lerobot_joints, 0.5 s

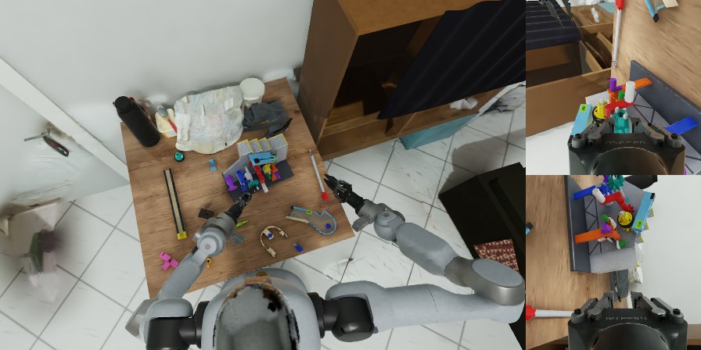R joints -90 -9 7 111 -10 13 29, 460 -294 174, 77 57 -28, 34 0 94, 26. L joints 74 -60 -1 -131 80 0 44, 443 -1 167, 75 -53 -40, -18 42 -89, 22. Camera 78 -21 1264, 36 -2 -93, -8 -100 -1
{"right_j1.pos": -90.4, "right_j2.pos": -8.6, "right_j3.pos": 7.1, "right_j4.pos": 111.3, "right_j5.pos": -10.1, "right_j6.pos": 12.8, "right_j7.pos": 28.8, "right_grip.pos": 25, "left_j1.pos": 73.9, "left_j2.pos": -59.9, "left_j3.pos": -1.3, "left_j4.pos": -130.7, "left_j5.pos": 79.9, "left_j6.pos": 0.3, "left_j7.pos": 43.6, "left_grip.pos": 21}

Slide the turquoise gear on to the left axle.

{"right_j1.pos": -90.4, "right_j2.pos": -8.6, "right_j3.pos": 7.1, "right_j4.pos": 111.3, "right_j5.pos": -10.1, "right_j6.pos": 12.8, "right_j7.pos": 28.8, "right_grip.pos": 26, "left_j1.pos": 72.5, "left_j2.pos": -59.8, "left_j3.pos": -2.2, "left_j4.pos": -129.2, "left_j5.pos": 78.6, "left_j6.pos": -0.6, "left_j7.pos": 43.2, "left_grip.pos": 0}
